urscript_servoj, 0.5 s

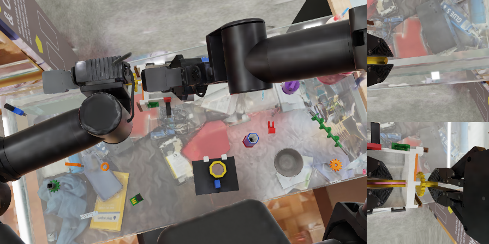R joints 53 -156 -43 -115 -89 22 -3, 461 7 78, 33 41 -85, 94 -13 31, 12. L joints -80 36 -86 -118 166 -74 78, 478 108 73, 21 -6 -97, 97 -12 22, 11. Camera 167 23 961, 20 -5 -98, -24 -97 0
servoj([0.9178, -2.7237, -0.7575, -2.0025, -1.5514, 0.3859, -0.0479]) # right
rq_move(225) # right
servoj([-1.4030, 0.6311, -1.5094, -2.0599, 2.8946, -1.2893, 1.3690]) # left
rq_move(227) # left

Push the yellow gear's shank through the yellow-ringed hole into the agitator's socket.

servoj([0.9241, -2.7171, -0.7532, -2.0035, -1.5438, 0.3744, -0.0496]) # right
rq_move(255) # right
servoj([-1.4027, 0.6292, -1.5075, -2.0580, 2.8966, -1.2919, 1.3729]) # left
rq_move(255) # left
